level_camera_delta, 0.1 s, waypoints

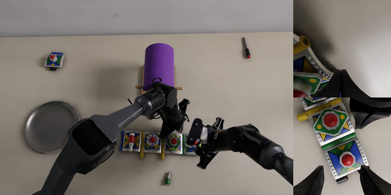R 151 784 202, -29 94 18, 45 -3 89, 48. L 92 840 270, 29 94 -18, 56 -1 83, 0. Camera 872, -2 90 43, 100 3 0

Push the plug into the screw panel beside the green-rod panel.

R507493502500506501540 L501500499500499500500
